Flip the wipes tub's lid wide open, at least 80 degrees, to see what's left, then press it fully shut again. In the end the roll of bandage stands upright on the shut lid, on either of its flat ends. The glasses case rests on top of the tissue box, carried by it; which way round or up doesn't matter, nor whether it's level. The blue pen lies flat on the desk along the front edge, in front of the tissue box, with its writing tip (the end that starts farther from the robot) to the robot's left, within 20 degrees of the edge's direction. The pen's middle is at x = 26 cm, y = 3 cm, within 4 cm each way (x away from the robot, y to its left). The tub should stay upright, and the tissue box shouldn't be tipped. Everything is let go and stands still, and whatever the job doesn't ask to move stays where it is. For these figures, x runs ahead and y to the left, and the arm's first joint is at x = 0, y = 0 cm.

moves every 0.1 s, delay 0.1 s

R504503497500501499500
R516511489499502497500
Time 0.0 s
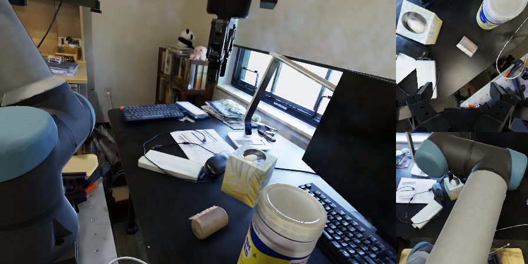C525 R512522362501600502477502403085

R531522475498505493500
R546534459497507490500
R556545443496510486500
R559551430494512484500
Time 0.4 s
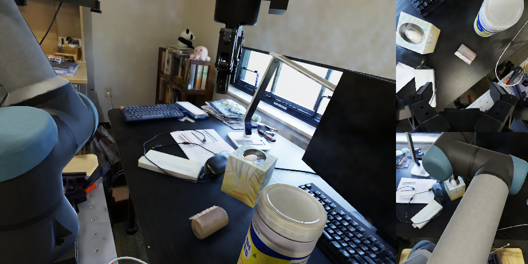C525 R519526357507600500474502404085

R555553421493513484500
R547551420492513485500
R535544427492511487500
R523534442494509490500
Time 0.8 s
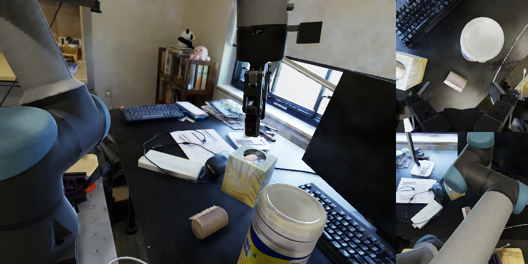C525 R533537340520598494464502407085

R513524461496506494500
R506515477498503497500
R502509488
R500506494
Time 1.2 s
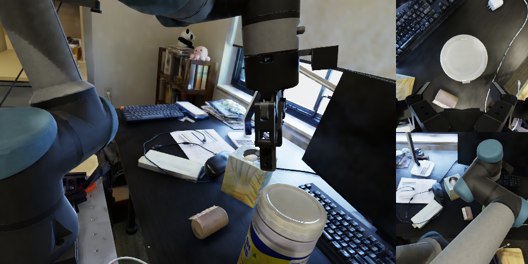C525 R538543329526596489459501409085

R499505497
R498504499
R498503500
R499502500
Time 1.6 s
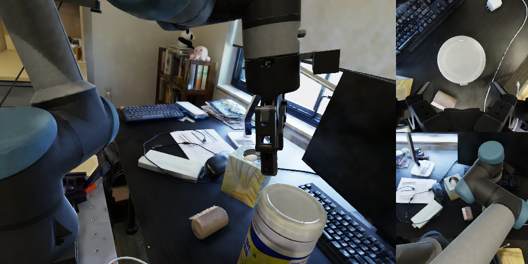C525 R538544328527596488459500409085

hold
hold
hold
hold
R497505501499499497460
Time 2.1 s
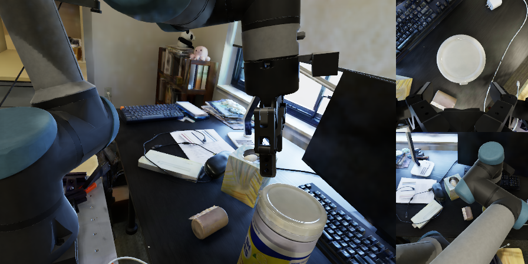C525 R538545328526596489459500409085

R495510501498498495460
R493514501497497493460
R493513501497497493490
R493513501497496493460
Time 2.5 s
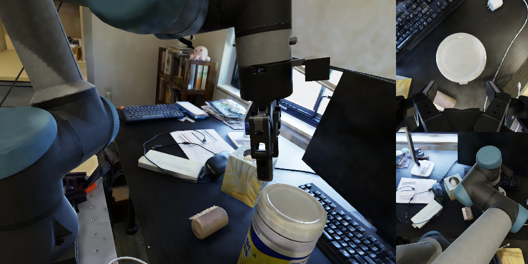C525 R537547328529595488460501408066

R493512501497496493464
R494512500497496493478
R494512500497497493478
R494511500497497493486
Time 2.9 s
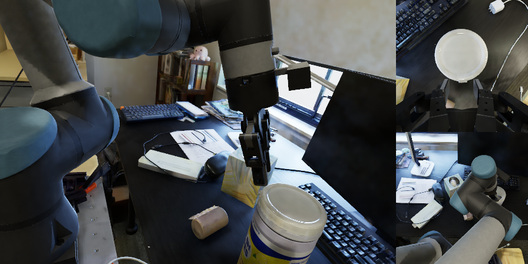C525 R535550328535593487463500407032

R495510500497497494500
R496509500498497494500
R497508500498498495500
R497507500498498496500
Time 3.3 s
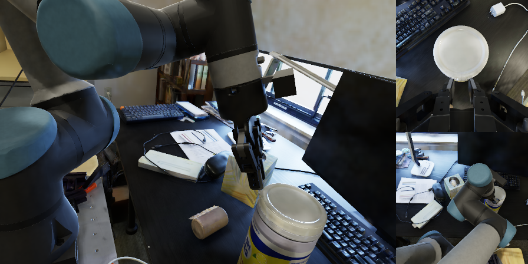C525 R534553328539591486465500406023

R498507500498498496500
R498506500499498496500
R498505500499499497500
R499504500499499497500
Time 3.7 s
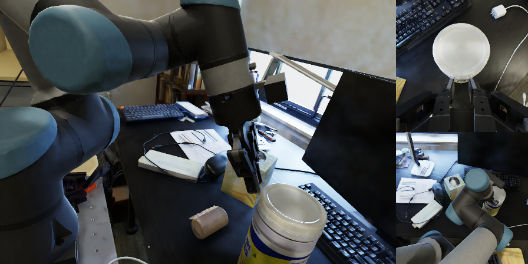C525 R533555328542589485467500406023

R500504500
R500503499
R501503499
R501503499
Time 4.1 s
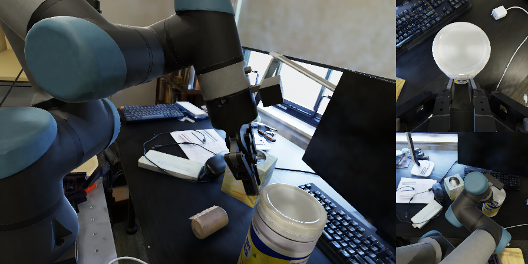C525 R533557328544589485467500405023

R502503499
R502503499
R502503499
R502503499
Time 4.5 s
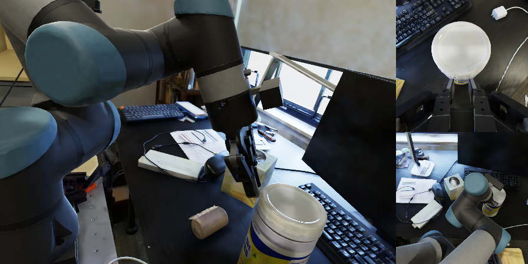C525 R533557328544588485468500405023

R502504499
R502504499
R502504499
R502503500
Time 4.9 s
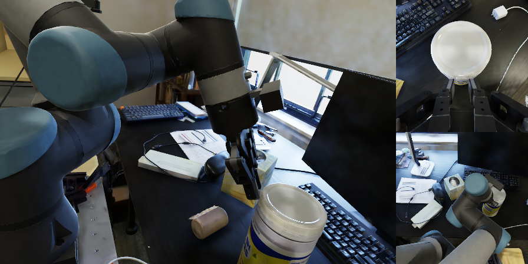C525 R533558328544588485468500405023

R501502500
hold
hold
hold
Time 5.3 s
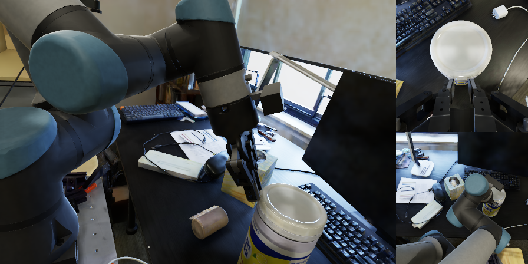C525 R534559328544588485468500405023

hold
R500500500500500500477
R500500500500500500477
R500500500500500500477
hold
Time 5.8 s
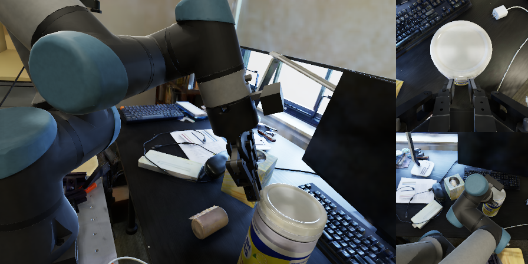C525 R534559328544588485468500405023

R500500500500500500484
R500500500500500500484
R500500500500500500484
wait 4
R502490499501500504490
R504481499503500508490
R508469497505500514490
